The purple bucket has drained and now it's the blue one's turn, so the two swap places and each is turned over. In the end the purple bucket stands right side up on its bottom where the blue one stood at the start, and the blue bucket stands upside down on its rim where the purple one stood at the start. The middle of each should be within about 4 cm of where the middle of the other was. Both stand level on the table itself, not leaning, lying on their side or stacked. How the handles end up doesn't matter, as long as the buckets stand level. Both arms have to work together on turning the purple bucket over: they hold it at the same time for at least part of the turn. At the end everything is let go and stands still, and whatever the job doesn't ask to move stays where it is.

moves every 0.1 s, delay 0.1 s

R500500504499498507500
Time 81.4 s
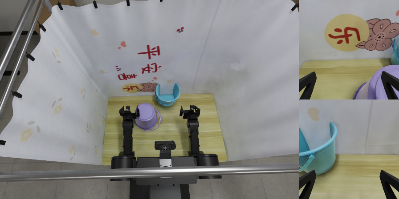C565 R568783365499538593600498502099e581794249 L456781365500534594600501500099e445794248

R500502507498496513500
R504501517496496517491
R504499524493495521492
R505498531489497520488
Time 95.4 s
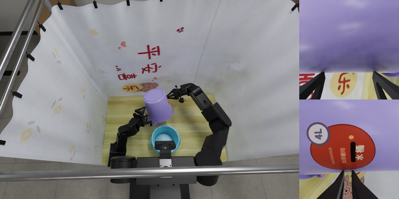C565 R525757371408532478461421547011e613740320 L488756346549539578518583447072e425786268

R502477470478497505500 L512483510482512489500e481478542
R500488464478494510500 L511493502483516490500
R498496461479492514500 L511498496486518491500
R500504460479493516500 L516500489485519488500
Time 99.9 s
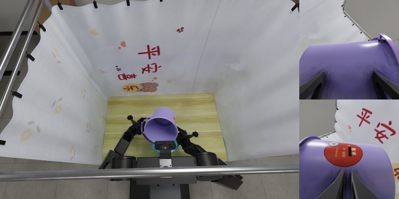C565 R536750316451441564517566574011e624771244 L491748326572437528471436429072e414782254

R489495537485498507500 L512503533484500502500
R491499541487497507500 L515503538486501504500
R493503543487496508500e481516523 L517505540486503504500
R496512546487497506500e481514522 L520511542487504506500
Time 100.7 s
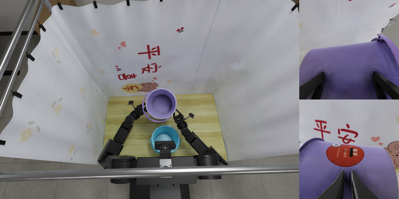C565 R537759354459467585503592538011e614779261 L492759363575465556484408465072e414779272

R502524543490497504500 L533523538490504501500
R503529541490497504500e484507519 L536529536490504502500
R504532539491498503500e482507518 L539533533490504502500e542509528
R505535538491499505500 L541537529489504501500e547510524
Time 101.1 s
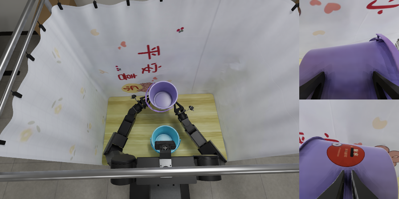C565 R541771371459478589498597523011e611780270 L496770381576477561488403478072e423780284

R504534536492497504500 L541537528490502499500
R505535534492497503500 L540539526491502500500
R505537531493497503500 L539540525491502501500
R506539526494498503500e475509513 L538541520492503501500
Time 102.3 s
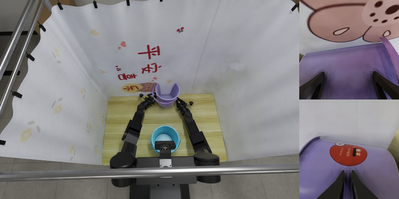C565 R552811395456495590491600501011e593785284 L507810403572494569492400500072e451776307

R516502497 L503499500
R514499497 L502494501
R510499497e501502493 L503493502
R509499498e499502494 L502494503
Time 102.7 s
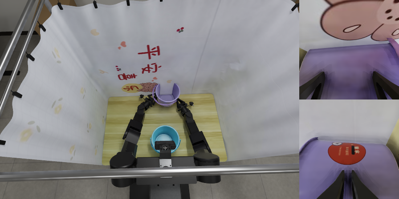C565 R553812395455495589490600501011e592785284 L507812402573496568492400503072e453775308

R508499499 L502495503
R502502498 L502495503
R502502497 L502495503
R502502497 L503495502
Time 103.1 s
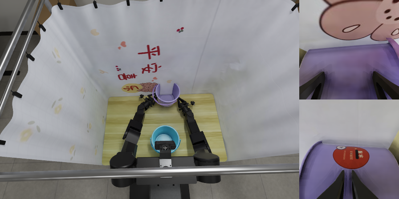C565 R555810395455494589491600502011e593785283 L507812402573496568492400502072e453775308

R502502497 L503496502
R502503498 L502497501
R501502499 L502497501
L502497501
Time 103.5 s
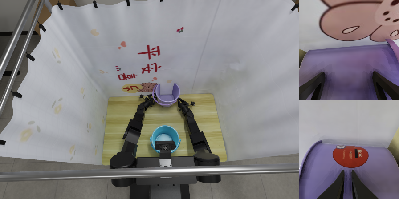C565 R555810395456494589490600502011e593785283 L507812403573496568492400502072e453775308

L502497501
L502498501
L502499500
L502500499
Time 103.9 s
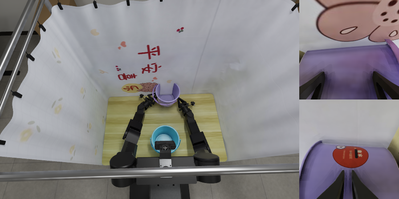C565 R555811395456494589490600502011e593785283 L507811403573495568492400502072e453775308

L502500499
L502501499
L502501499
L502501499
L502501499
L501501499
L501501499
hold
R505500492 L492501493
R511501483 L484501488
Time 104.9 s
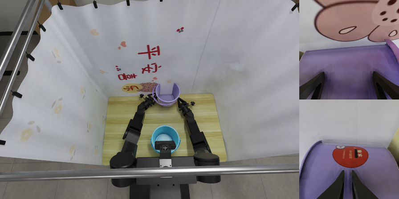C565 R555811394456494589490600502011e593785282 L508811403573495568491400502072e452776307

R515502473 L472503481
R522500471 L459505480
R513498474501501493500e510503469 L467505477503497505500
R499499477501501487500e506503472 L482504474505497507500
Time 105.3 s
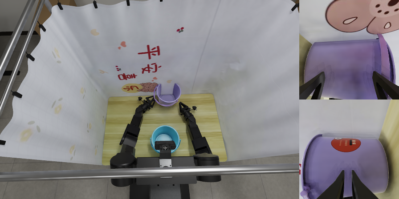C565 R559814384456496590492600500011e596787272 L502812395573495568491400502072e446781297

R487497467503502483500 L494505458506497509500
R480498456504502478500 L494507446506496511500e480520440
R479499445507500481500 L492509435506496511500e479519431
R482497444509499484500 L488503438506494507500
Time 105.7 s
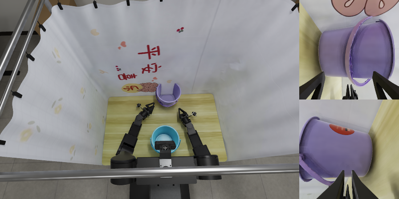C565 R555816369461504592519598503011e598788257 L502816378569499573503400496072e440788279

R486496446509498489500 L487497440506496506500
R487493444510495494500e502494457 L486496440506497506500
R491496444509494498500e503492460 L488498437504498504500
R497497446507495502500 L488499437503498502500e488495440
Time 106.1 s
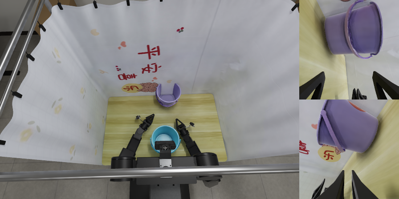C565 R548815346458496591531593518011e600787240 L500816354563498578510401489072e436791254

R498497448504492504500 L488499437502499500500e490492441
R501497448502490506500 L486499439500499498500
R503498449498489508500 L488499438499500497500
R502500450495489511500 L486500438498501497500
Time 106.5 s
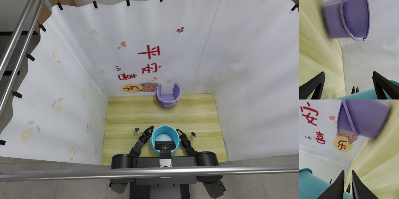C565 R548813325450486586520594527011e603782227 L498815329561494579506401488072e434789231

R502500450491488512500e523479483 L487502438495501495500
R503504452487488511500 L487501438494501494500
R503502453485489511500 L491499439493502493500
R503502456482489511500 L492500441491502493500e488474461
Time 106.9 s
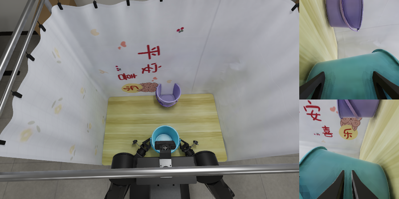C565 R550814305441488580498599513011e612774221 L495814306559492580496400493072e431781214

R500499474490492505500 L497500463494503497500e492483477
R498497491498496500500 L497501486497502500500
R498496502 L497497501
R499496502 L496498502
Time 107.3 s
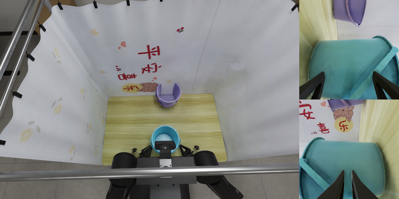C565 R551815296436495577491600499011e619768219 L494814293559494580490401501072e429776204

R499497502 L496500500
R499497502 L496500500
R499498502 L497500500
hold
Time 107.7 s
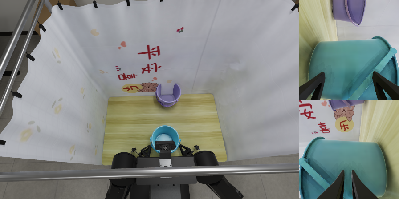C565 R551815296436494577491600499011e619768219 L493814294560495580491400500072e428776205

hold
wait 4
R492499509 L508500509
R483499518 L517499519
R478494520 L522495518
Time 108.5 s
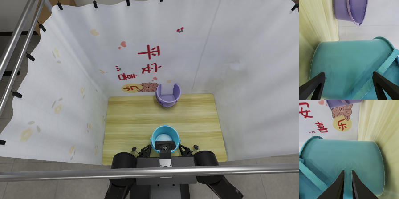C565 R549816297435497576493600497011e618769220 L494815295561496579492400502072e428776206

R476493514502501503500 L527493511502499498500
R480496504501501503500 L524497502
R484497501 L519498500
R487490501504496502500 L515491499504500498500
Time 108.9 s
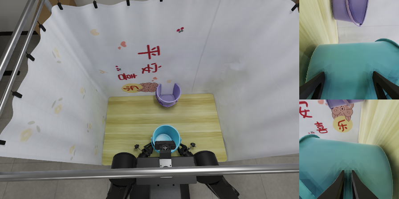C565 R544815301436496577492600499011e616772222 L499815300560496580493400501072e432779209

R488483500507492502500 L515481498507499497500
R489477500513488502500 L515475497513501498500
R489475499517485501500 L515470496517504498500
R487483500516485500500 L512477497516506499500
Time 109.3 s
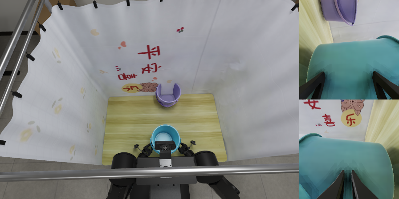C565 R543808302429485569491599512011e617772225 L499809299560486579494401487072e432779209

R486488500515484499500 L510480499516507501500
R484493498514483498500 L507483499515508504500
R483494499514482497500 L506485498515509505500
R482494500514482497500 L505486498514509505500
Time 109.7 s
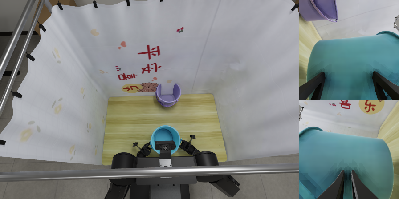C565 R541801304417472548488594533011e620773236 L498802300566473570496406467072e429780213

R482494501513482496500 L505487499514509505500
R483496501513482495500 L505489499513509506500
R483496501513482495500 L505490499512509506500
R483496502513483495500 L505490499512508506500
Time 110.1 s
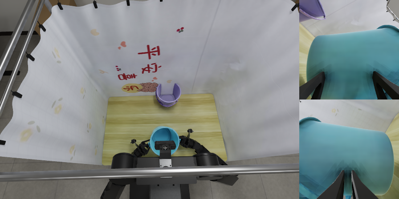C565 R538797306407471521484586549011e622774250 L495798300576468557500413451072e424781218

R483495502513483495500 L505490499512508507500
R485497502512483494500 L506491499512507507500
R485496501512482493500 L505490499512507507500
R485496500513483492500 L506491500511506506500
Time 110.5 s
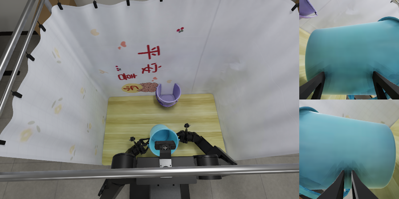C565 R535796309402480494480578560011e622772264 L493796301584470545505422438072e420780222

R486494501513484493500e495497529 L506491500511506507500
R487493501512484493500 L507490500511505506500
R486491500512484494500 L507489500511505506500
R487491500513484493500 L508489500511505505500
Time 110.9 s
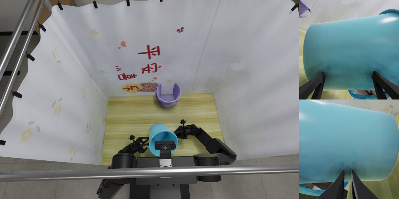C565 R534795311404497471478569569011e623769276 L492796301590476536510430429072e418780225

R487492498513484492500 L508490499511505506500
R488492498513485491500 L508490499510504506500
R488490498513486492500 L509491498511505506500
R488488498514486493500 L509492498511505506500
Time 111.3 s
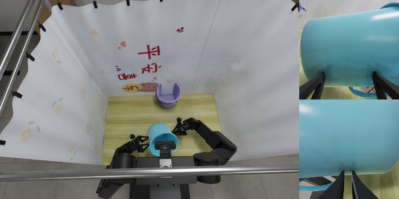C565 R533795312413520455474560576011e623764286 L492795301594484529514440421072e416779226

R488489498514486492500 L509491500510504506500
R487488497514487492500 L509491499511504507500
R487488496514488492500 L509492498511504507500
R487488495514488493500 L509491499512504507500
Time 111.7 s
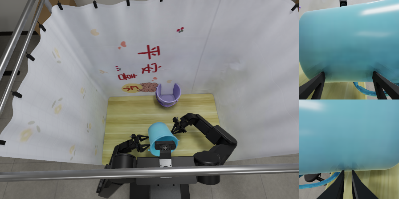C565 R534794314427545448472549583011e623759294 L492796301597494522517452414072e416779227

R487488495516488493500 L509491499512504508500
R486488495517490494500 L509490501512503509500
R486487495517491495500 L508491500513503510500
R484487494517492498500e498492511 L507489500515503511500
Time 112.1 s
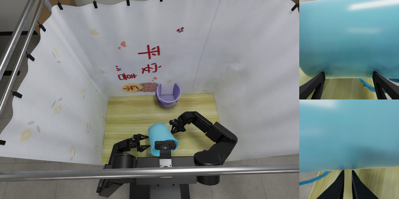C565 R534794314444569453468534588011e623755298 L492797300598509517519467408072e416779228

R483487494519493499500e499492510 L506489501516503513500e498499502
R486488491518494501500 L508486500516503512500e496498502
R484488487516495504500 L506486497515504513500
R484491488514497506500 L506486497515503513500
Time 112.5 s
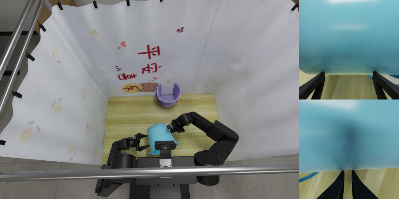C565 R533793316453584473464510593011e624753299 L491798301594530518522489403072e414778228

R484492488514498508500 L506485498516502513500
R483492489514498510500 L505484498516502512500
R482491489514497511500 L505484498516501511500
R481490491514497511500e496518480 L504485499516500511500
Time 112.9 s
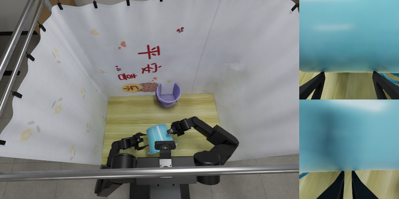C565 R531793315449586493464486592011e625758292 L488796302584549524519515403072e414778227

R480489495514498512500e494519480 L504486501516499511500
R480488500515498512500 L504485505517499509500
R479488502516498511500 L504483508517499507500e509504496
R478486506517498511500 L503484513518498507500e506504499
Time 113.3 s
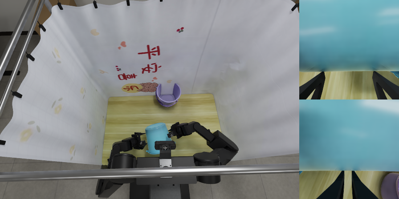C565 R529792318441580513466461585011e625763284 L485793306572559538514540410072e415778226

R477485508517498511500 L503485515518499507500
R477487512517498510500 L506487518518500506500
R477488515517498510500 L507488523519500506500
R476490517516497510500 L509490524518500505500
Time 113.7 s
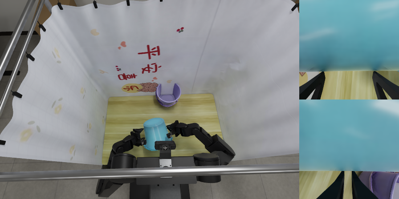C565 R525789327436568535470435570011e622769278 L481790315560557557510565425072e415779227

R475492516516495510500 L511493523518500505500
R474499516515494510500 L511499523517499506500
R475505516514494509500 L512505523515498505500
R474509516513494509500 L511510523514498504500
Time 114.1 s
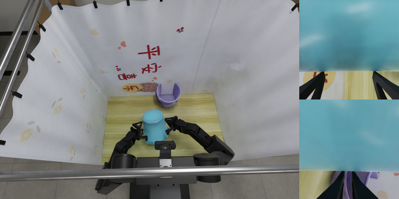C565 R522787341431549552475415547011e620770278 L478788329547545576503585448072e414779232

R472511517513494509500 L510513524515498504500e505506511
R466517518514494508500 L505518525516499504500e504505510
R460521518515494509500 L499522527516500504500
R457527514512494508500 L492527524514501503500
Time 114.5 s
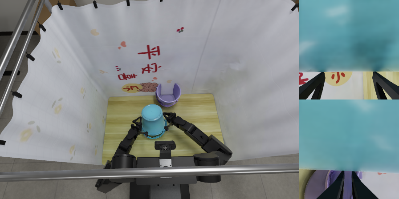C565 R519791354426528561481404521011e617773280 L475791341538527589496596473072e414780235

R458530511510495507500 L488529521513502502500
R461531506507496505500 L489530515510503502500
R464533503504496504500 L490531513507503502500
R469529499503496503500 L495527509505502501500
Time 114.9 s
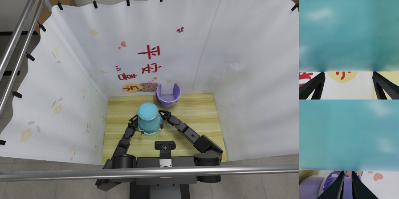C565 R510800362424511564487401502011e606779283 L467801349538511592491599492072e414781237

R472528499502498502500 L498525508503501501500
R480524497 L504522503
R485522497 L507521501
R498513498 L504514496
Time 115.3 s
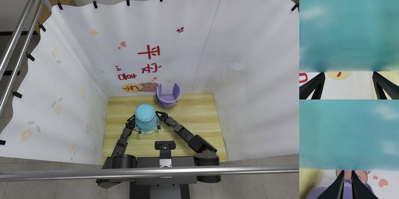C565 R505808363423506563490401497011e598782284 L461808352538507592489599498072e414781240

R506509498 L498510492
R505507498 L499508492
R503506499 L499507493
R502505500 L499506495
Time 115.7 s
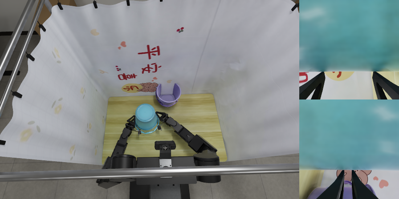C565 R506809362421505561491401496011e598782284 L461809351540505591490600499072e414781240

R502505500 L499506496
R502504501 L499506496
R501503501 L499506496
Re497503496 L500505497
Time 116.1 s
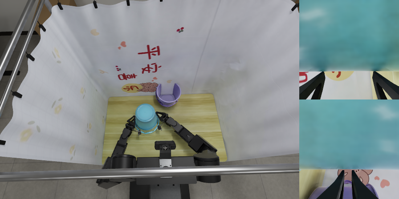C565 R506810362421506561491400497011e598782284 L461809351540506591490600498072e414781240

L500503499
R500497503 L500503500
R498500499 L500502499
R498500499
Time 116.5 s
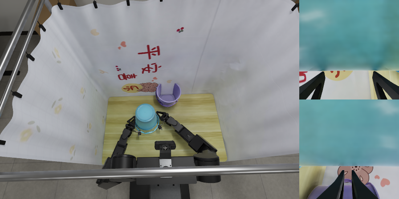C565 R507810363421506562490400497011e598782284 L461810350540506591490599497072e414781239

R498500499
R498499499
R498500499
R499500499
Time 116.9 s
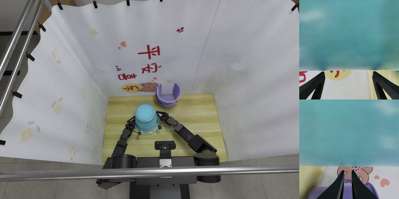C565 R507810363421506562490401497011e598782284 L461811350540507591490599497072e414781239

hold
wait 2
R501500500 L499500500503496498500
R504499500 L497499498504492496500
R511499502 L493504493504488496500
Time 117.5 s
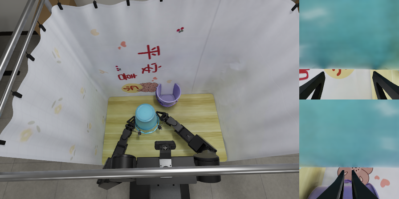C565 R507810363421506561491400497011e598782284 L461810350537503593493600500072e416782238

R517499503500501501500 L488503489506485497500
R533498506500503501500 L476504482505490503500
R546499508500504500500 L468502475504496510500
R535501507500503499500 L472502483501498509500
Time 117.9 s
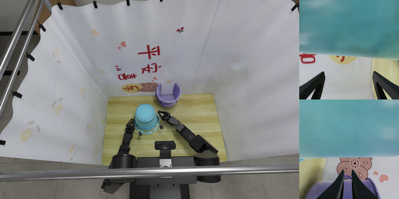C565 R513809364422504562493400497011e600782283 L456810344522493597493599508072e422784232

R515501504 L483501496500500505500
R502499500 L496496504
L497496505
L497496505
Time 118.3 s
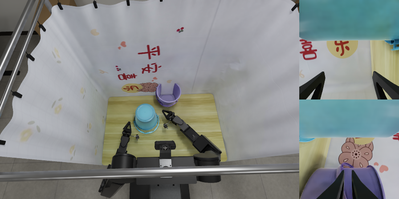C565 R519809366423505564491400497011e605780282 L451811340521495598488599508072e419781228

L497496505
L497497503
L498499501
hold
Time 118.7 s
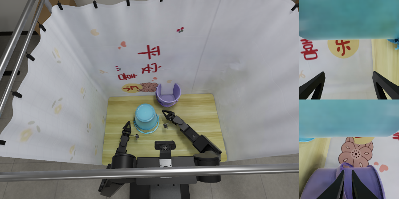C565 R519809366423505564492400498011e605780282 L450810341521494598487599509072e419781229

hold
hold
hold
hold
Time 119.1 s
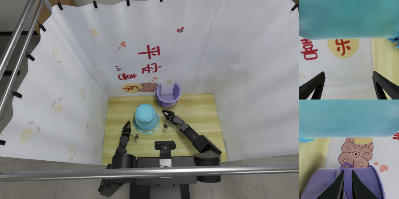C565 R519809365423505564492400498011e605780282 L450810341521494598487599509072e418781229

hold
hold
hold
hold
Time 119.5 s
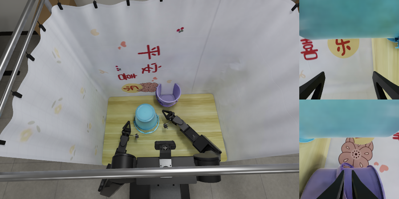C565 R519809365423505564492400498011e605780282 L450810341521494598487599509072e418781229

hold
hold
hold
hold
